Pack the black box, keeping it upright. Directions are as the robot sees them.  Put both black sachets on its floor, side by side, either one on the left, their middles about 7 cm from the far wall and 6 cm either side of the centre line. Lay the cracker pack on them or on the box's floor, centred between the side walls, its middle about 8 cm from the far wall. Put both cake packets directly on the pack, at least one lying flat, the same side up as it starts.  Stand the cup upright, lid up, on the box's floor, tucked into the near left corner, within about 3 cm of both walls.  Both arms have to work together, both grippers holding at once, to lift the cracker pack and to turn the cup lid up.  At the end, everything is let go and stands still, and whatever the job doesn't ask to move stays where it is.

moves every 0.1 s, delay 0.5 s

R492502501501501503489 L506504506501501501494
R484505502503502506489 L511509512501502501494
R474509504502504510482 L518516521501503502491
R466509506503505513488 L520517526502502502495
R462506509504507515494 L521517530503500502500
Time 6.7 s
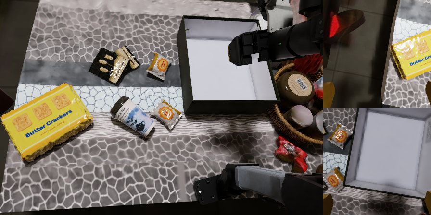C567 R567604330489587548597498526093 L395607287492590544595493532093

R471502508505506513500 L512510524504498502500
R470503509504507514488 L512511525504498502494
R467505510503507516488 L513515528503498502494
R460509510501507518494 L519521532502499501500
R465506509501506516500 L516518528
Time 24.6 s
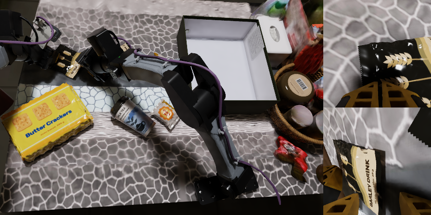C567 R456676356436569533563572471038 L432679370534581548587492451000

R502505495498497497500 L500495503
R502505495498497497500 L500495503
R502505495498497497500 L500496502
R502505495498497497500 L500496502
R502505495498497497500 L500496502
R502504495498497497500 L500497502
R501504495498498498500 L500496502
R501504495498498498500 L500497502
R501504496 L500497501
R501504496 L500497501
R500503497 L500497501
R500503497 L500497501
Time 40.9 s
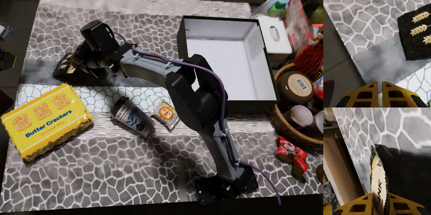C567 R451666355431565532558576471008 L411658351534582546590486458000

R483427516512498518500 L498490503503500501500
R483428516512498518500 L498495503
R483427516512498518500 L498495503
R483431516511498517500 L498495503
R500500500500500500500 L500500500500500500500
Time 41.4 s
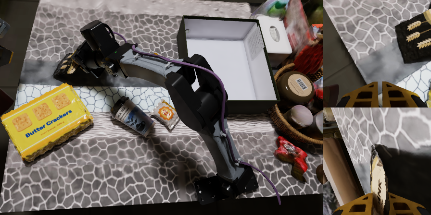C567 R451666355431565532559576471008 L412651351535579551589490455000

R500500500500500500500
hold
R498493506502500503500
R496489508503500504500
R495488508504500505500
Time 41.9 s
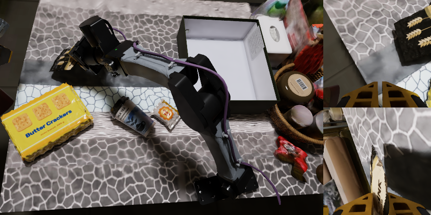C567 R450661356429563533556578473008 L412651351535579551588490454000

R495488508504500505500
R494487509504500506500
R494487509504501506500
R494487509504500506500
R494487509504500506500
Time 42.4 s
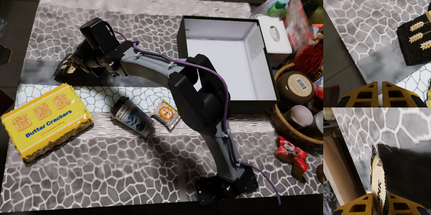C567 R452664354432567530560574470008 L412651351535579551588490454000

R494487509504501506500
R494487509504500506500
R494487509504501506500
R494487509504501506500
R494487509504500506500
R494487509504500506500
R494487509504501506500
R494487509504500506500
R494486509504501506500
R494487509504501506500
R494487509504500506500
R496490507503500504500
R498496503501500501500
R500500500500500500500
R498497502
R496494504502500503500
R496493504502500503500
R495494504503500503500
R495493504503500503500
R495493504503500503500
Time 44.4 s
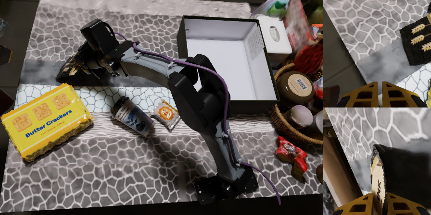C567 R453666353434569529562572468008 L412651351535579551588490454000

R495493505502500503500
R495494504502500503500
R495493504502500503500
R495493505502500503500
R495493504503500503500
R495493504502500503500
R495493505502500503500
R495493505502500503500
R495482505504500505500
R495471505506499508500
R497455506508499510500
R499440508510498513500
R508431513511502514500
R517427517512505514500
R528436520510509512500
R534445525509513510500
R536455526508515508500
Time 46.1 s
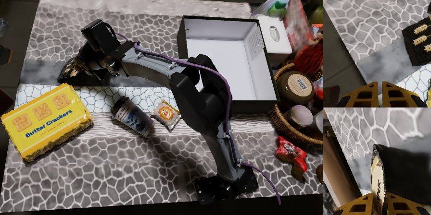C567 R454664352434569529562572469008 L412651351535579551588490454000

R537459525506517507500
R538459524506518506500
R539458523505518506500
R541458522505519505500
R543459521504519505500
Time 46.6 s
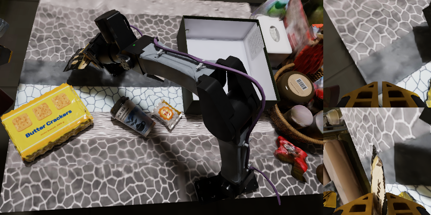C567 R465652352434567535559575468008 L412651351535579551588490454000

R543462520503519504500
R543462520504519504500
R543462520504519504500
R543463519504519504500
R544463519504519504500
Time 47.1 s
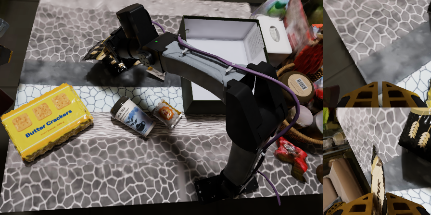C567 R480645356442567546553574459008 L412651351535579551588490454000

R545464519504519504500
R545465518505519504500
R546466519505519504500
R546466518505519504500
R546466519506519504500
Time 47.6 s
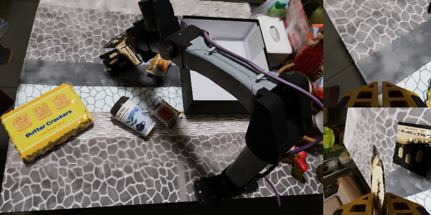C567 R496636360453569556545573448008 L412651351535579551588490454000

R547470518506519503500
R548472518506519503500
R548475517506518503500
R549479517506519503500
R549482517507519503500
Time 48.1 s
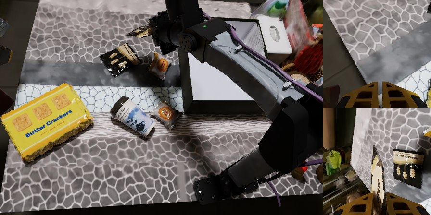C567 R515630364467570564534572439008 L412651351535579551588490454000

R547484517507518503500
R548486519508519503500
R548487521510519503500
R545488521511518503500
R542492523512518503500
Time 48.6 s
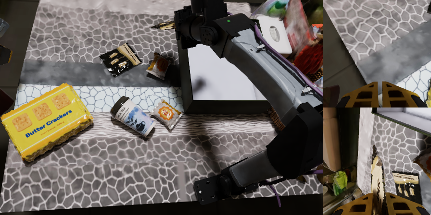C567 R532627368481571568522571433008 L412651351535579551588490454000

R537492526513517504500
R533493526513516503500
R526491526513513503500
R521494525512511503500
R517498523510510502500
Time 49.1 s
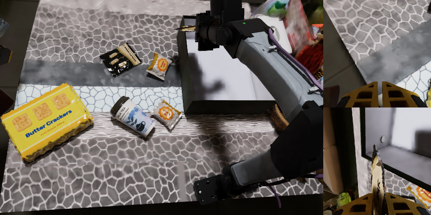C567 R548632370495573568512568428008 L412651351535579551588490454000

R515501522509509502500
R514502521508508502500
R512498520508507502500
R508486519510506502500
R504477518511505503500
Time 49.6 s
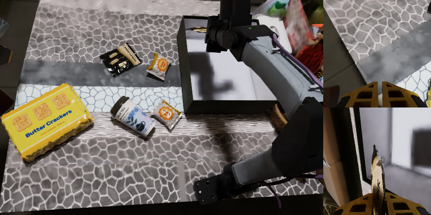C567 R557636372504571570503570429008 L412651351535579551588490454000

R503476518512504503500
R503476518512504503500
R503477518511504502500
R503477518511504502500
R503477518511504502500
